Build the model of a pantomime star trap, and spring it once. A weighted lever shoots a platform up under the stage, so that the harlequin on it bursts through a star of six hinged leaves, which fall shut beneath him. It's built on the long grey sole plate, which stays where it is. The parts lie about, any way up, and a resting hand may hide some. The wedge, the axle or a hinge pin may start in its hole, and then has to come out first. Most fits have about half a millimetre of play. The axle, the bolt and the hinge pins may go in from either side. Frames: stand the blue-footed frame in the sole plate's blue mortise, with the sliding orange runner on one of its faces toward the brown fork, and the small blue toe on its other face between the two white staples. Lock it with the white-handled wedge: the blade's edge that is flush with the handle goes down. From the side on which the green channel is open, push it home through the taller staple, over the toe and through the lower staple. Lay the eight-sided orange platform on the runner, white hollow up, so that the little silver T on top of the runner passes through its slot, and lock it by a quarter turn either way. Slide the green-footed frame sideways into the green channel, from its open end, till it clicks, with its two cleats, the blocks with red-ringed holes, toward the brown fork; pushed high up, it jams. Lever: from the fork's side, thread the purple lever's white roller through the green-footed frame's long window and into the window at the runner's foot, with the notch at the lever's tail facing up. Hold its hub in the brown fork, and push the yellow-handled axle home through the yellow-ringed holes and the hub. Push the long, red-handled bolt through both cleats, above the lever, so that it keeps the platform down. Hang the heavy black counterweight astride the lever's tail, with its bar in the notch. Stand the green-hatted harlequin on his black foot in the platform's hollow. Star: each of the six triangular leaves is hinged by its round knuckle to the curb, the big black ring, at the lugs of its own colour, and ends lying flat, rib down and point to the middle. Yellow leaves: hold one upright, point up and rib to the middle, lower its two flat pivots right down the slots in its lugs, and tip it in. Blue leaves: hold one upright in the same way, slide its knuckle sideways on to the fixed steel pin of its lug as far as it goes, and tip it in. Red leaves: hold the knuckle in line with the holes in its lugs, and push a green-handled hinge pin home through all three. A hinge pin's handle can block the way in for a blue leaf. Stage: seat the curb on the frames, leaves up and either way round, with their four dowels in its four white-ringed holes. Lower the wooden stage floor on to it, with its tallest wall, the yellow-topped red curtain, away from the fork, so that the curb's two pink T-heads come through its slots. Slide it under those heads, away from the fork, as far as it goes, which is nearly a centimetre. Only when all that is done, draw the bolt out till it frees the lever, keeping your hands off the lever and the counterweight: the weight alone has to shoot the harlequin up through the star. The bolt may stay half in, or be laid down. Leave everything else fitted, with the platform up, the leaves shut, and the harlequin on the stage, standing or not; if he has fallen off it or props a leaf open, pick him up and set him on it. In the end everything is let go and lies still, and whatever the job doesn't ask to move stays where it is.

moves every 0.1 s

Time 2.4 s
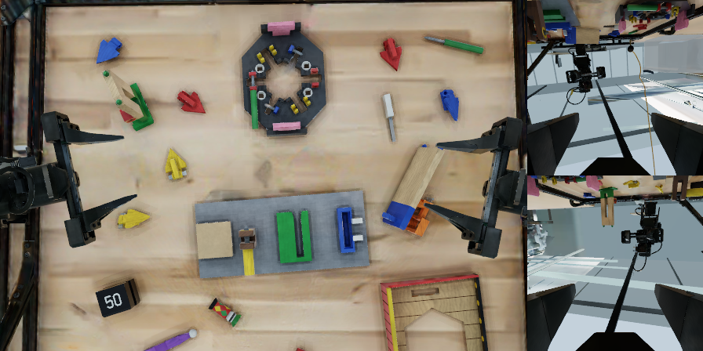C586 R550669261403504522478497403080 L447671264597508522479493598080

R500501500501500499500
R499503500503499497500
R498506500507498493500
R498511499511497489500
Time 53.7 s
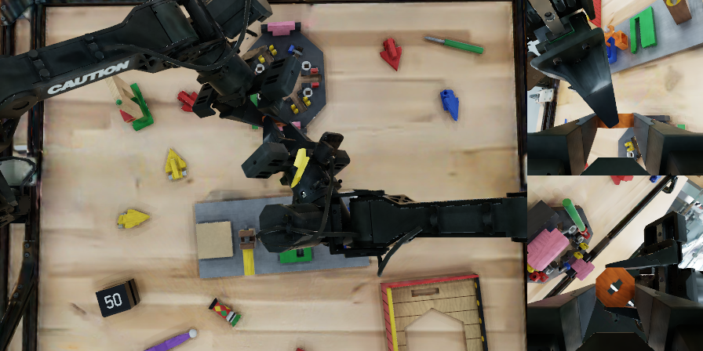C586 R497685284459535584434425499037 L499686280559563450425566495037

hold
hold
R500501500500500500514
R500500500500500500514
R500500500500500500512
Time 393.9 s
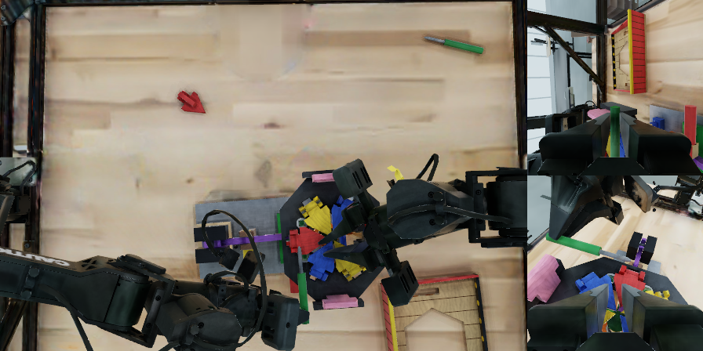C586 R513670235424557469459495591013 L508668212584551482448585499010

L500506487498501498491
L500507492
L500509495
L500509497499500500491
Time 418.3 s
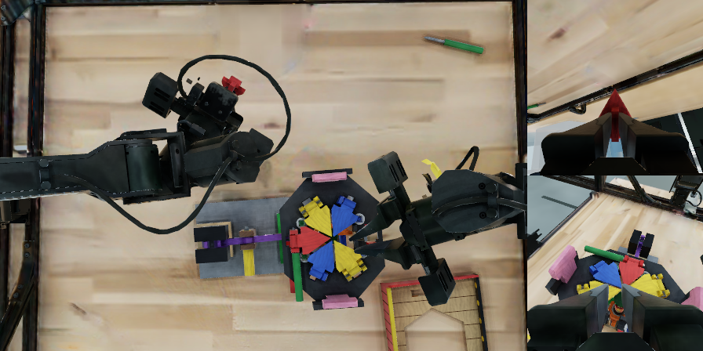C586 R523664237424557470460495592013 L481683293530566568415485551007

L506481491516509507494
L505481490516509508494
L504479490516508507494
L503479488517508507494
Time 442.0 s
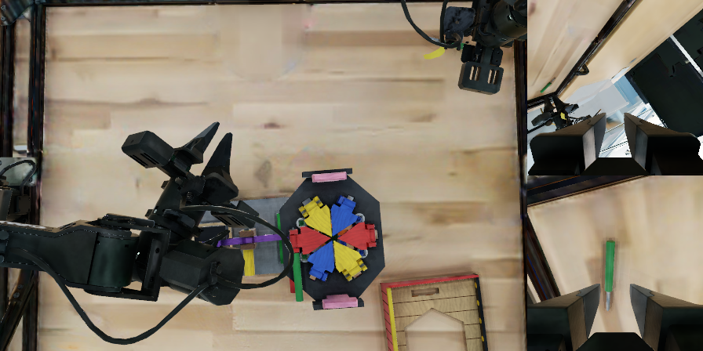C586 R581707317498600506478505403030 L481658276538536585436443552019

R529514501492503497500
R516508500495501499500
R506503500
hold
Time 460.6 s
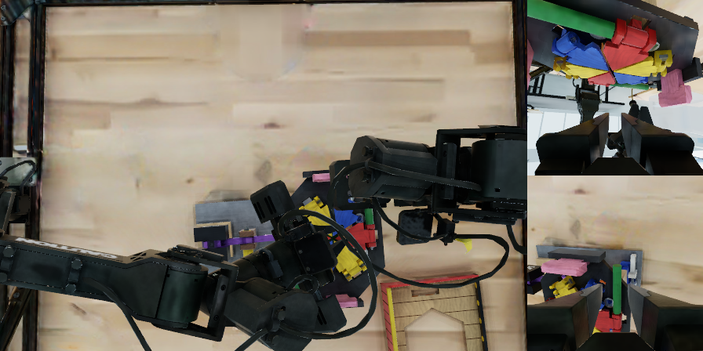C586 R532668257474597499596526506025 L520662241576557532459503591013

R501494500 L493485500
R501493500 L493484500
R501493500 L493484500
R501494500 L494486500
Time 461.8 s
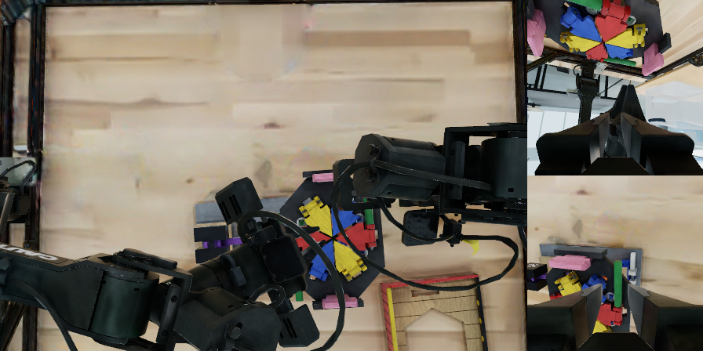C586 R532665257474597499596526506025 L511647241576557532459503591013

L490486501
L490487501
L490488501
L489487501
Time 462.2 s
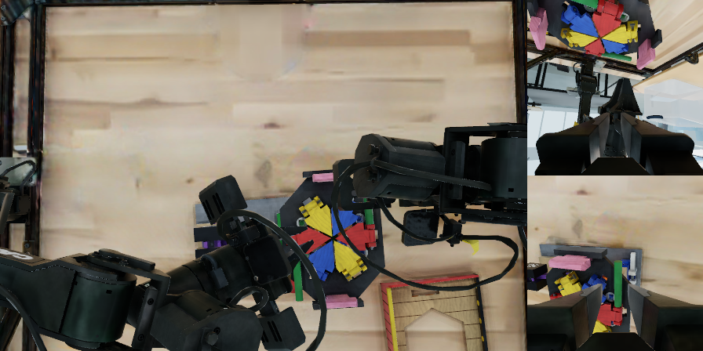C586 R532665257474597499596526506025 L507642242576557532459503591013

L489487500
L490487501
L490488501
L490489501
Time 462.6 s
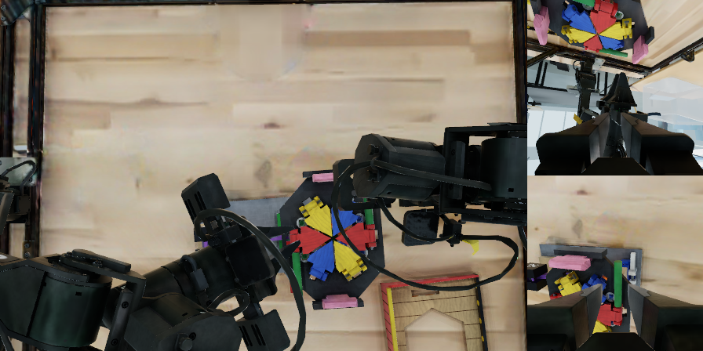C586 R532665257474597499596526506025 L503638242576557532459503591013

L490489501
L490490502
L491491502
L492492501
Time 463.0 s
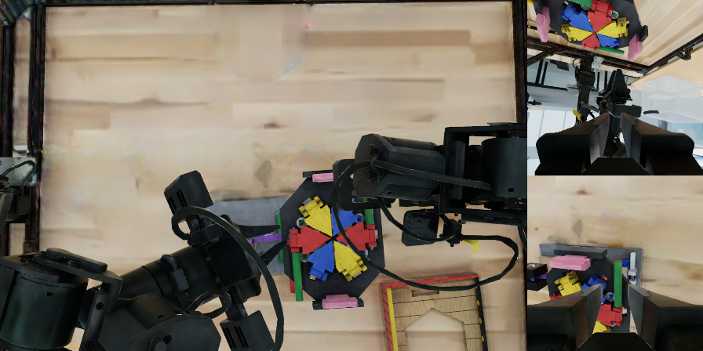C586 R532665257474597499596526506025 L500635242576557532459503591013

L493492501
L494493501
L495494501
L496494500
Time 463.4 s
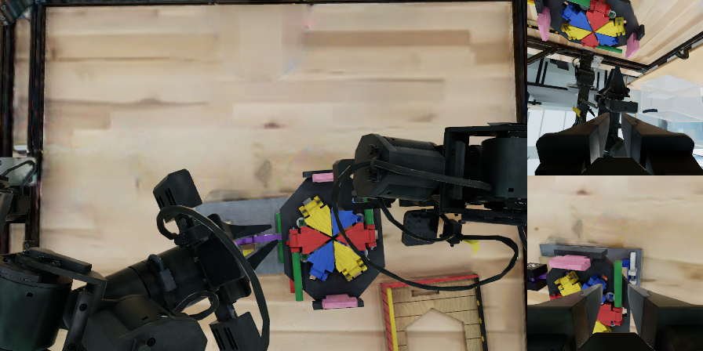C586 R532665257474597499596526506025 L498633243576557531459503591013

L496495501
L495495501
L495495501
L496495501
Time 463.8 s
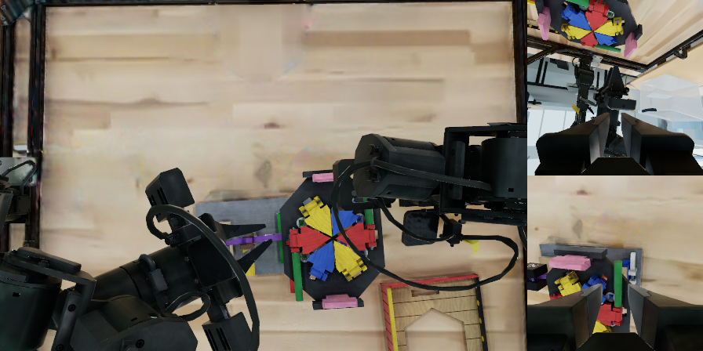C586 R532665257474597499596526506025 L496631243576557532459503591013

L496496501
L496495501
L496495500
L496495501
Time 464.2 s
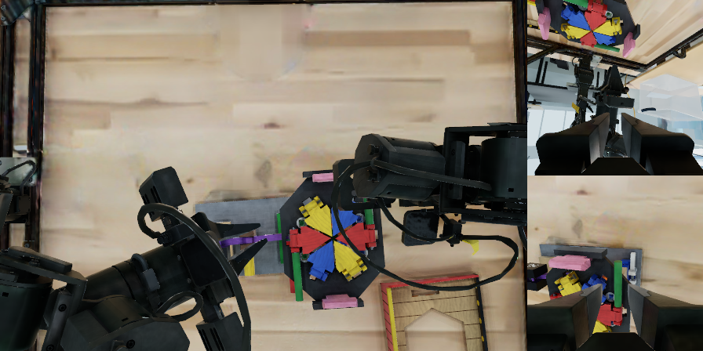C586 R532665257474597499596526506025 L495630243576557532459503591013

L495494501
L496495501
L496495500
L497495500
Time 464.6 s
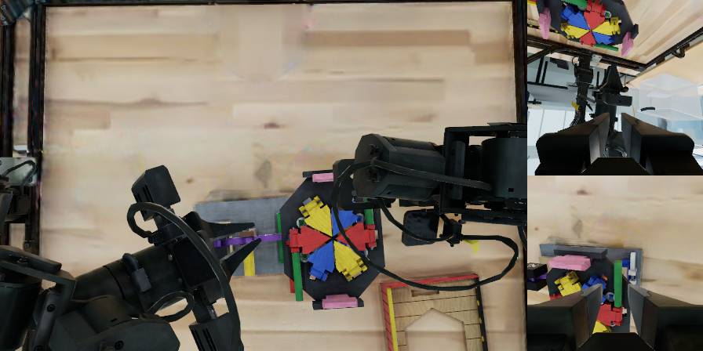C586 R532665257474597499596526506025 L493629243576557532459503591013

L498497500
L499498501
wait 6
R501501496500497499500
R505507484502488496500
R512513469504477493500
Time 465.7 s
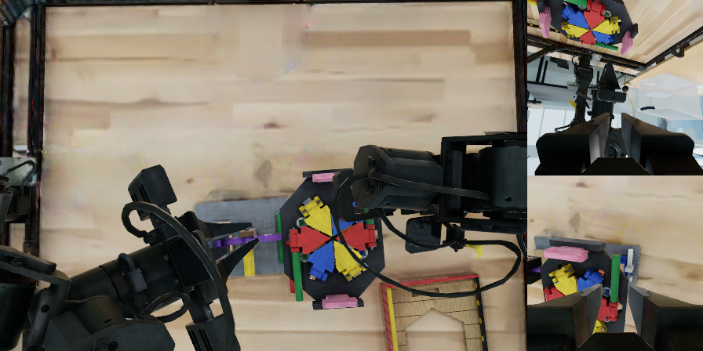C586 R534667253477597498596523516025 L493628243576557531459504591013

R520520456505466490500
R529523449506458488500
R538525447507452486500
R544525449508448486500
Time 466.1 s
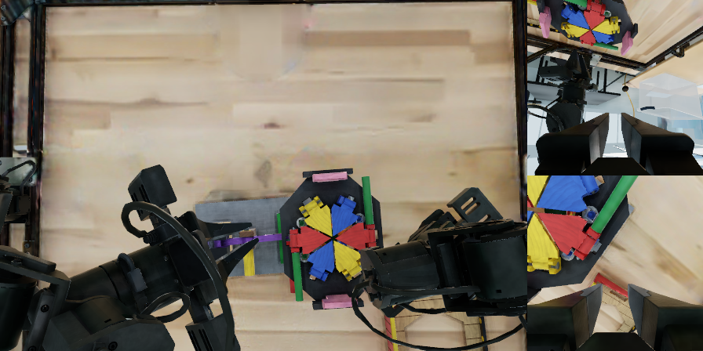C586 R544674236493600497578507562025 L493628243576557531459504591013

R548523456508447486500
R550520464507449486500
R548516474507454488500
R542513483506461489500
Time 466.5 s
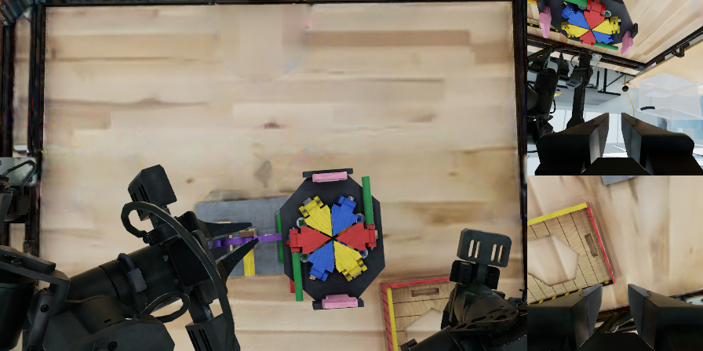C586 R565683220512599510511489599026 L493628243576557531459504591013

R532510490505470491500
R519506495502482495500
R508503498501492498500
hold
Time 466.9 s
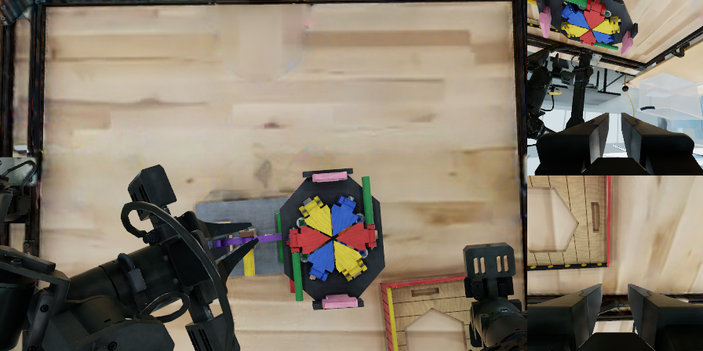C586 R572685218516597516488486598026 L493628243576557531459504591013

hold
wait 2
R494506498
R478522494499500499500
R461542492
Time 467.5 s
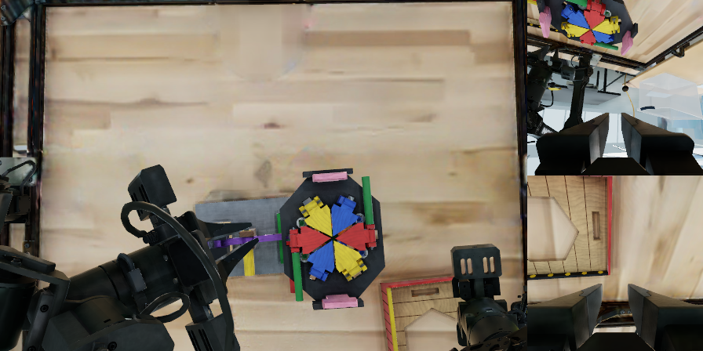C586 R567690217517597516488486598026 L493628243576557531459504591013

R452555493498501499500
R457555498
R471539501498500499500
R489517502
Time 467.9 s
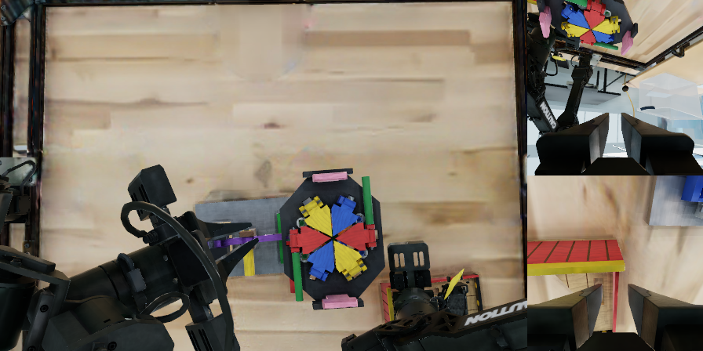C586 R552709216518597513489489599026 L493628243576557531459504591013

R498503501
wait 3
R500502500
R501504500
R501504500
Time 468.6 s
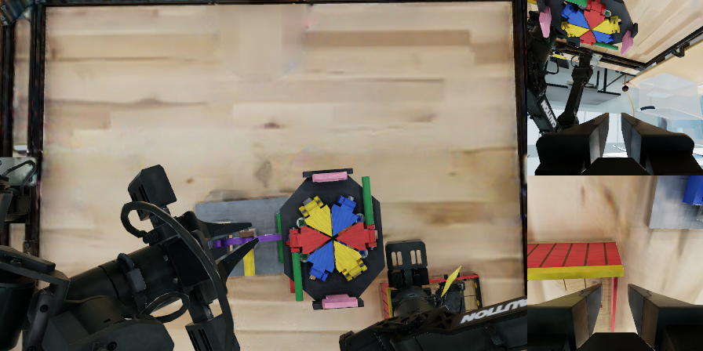C586 R552709217518597513488489599026 L493628243576557531459504591013

R501505500
R501505500
R502505501
R501505500
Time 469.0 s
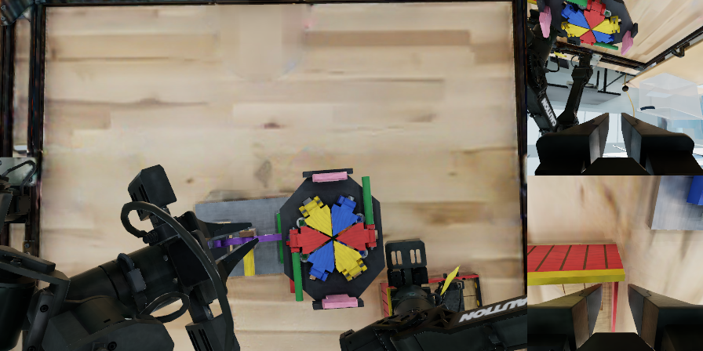C586 R553711217518597513488489599026 L493628243576557531459504591013

R501505501
R501506501
R501504500
R501504500
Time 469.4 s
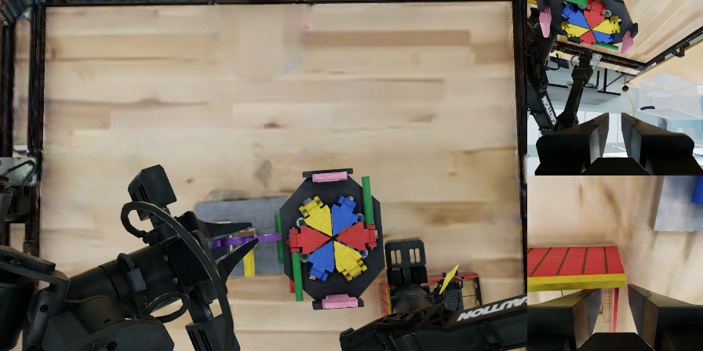C586 R553713217518597513488489599026 L493628243576557531459504591013

R501505501
R501506501
R501505501
R501503500
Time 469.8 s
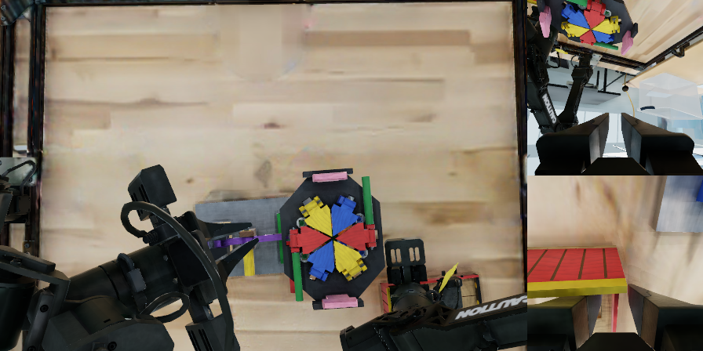C586 R553715217518598513488489599026 L493628243576557531459504591013

hold
R501501500500500500475
R500500500500500500475
R500500500500500500485
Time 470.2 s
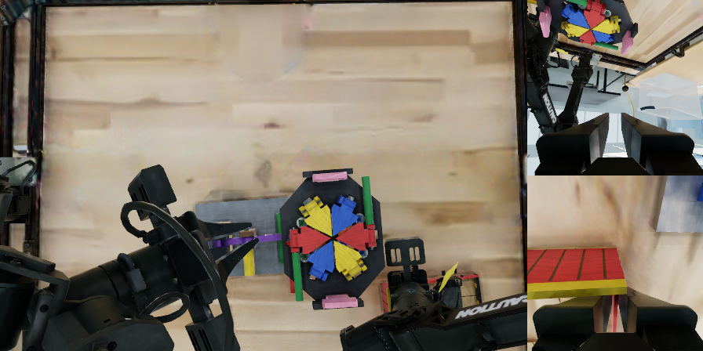C586 R553715217518598513488489599006 L493628243576557531459504591013

R500500500500500500495
R501500500500500500495
R500500501500500500495
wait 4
R500493500
R501486500
R501481500
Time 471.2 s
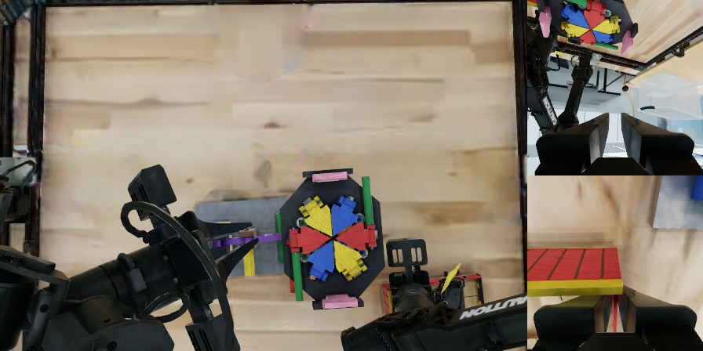C586 R553711217518598512489490599005 L493628243576557531459504591013

R502478500499501500496
R505477500498500500497
R506477501497500500497
R507478501
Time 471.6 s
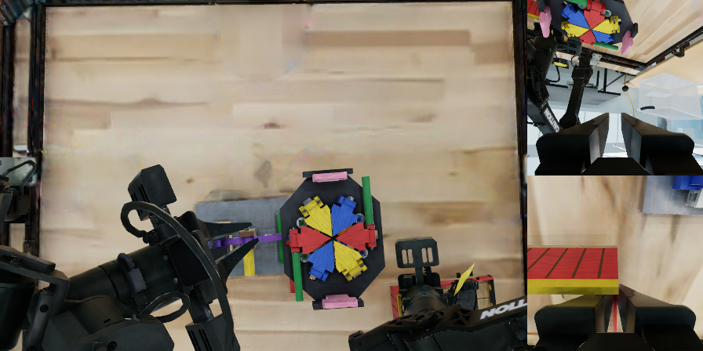C586 R555704217518598511489491599004 L493628243576557531459504591013

R507478500498501500497
R506478500
R505477500498500500497
R502486500
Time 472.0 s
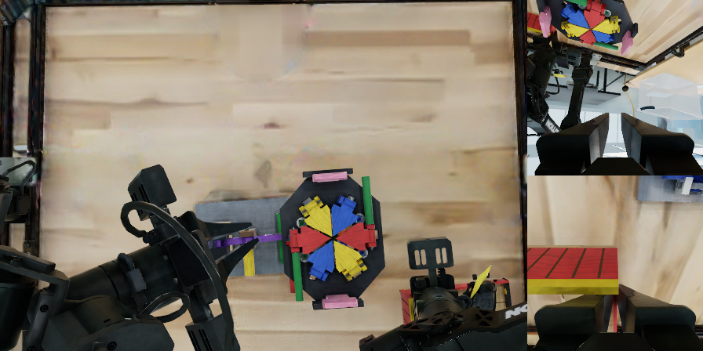C586 R557694217519598509490493599004 L493628243576557532459504591013

R500495500
hold
hold
hold
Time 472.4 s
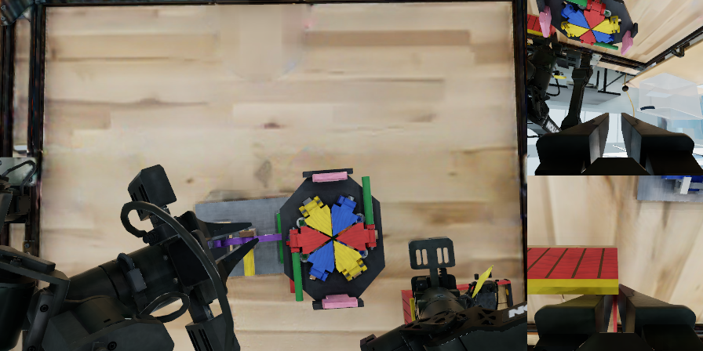C586 R557694217518598508490493599004 L493628243576557532459504591013

hold
R499492496499507500497
R499485493499514501497
R498482491498519501497
R498482491498520502497
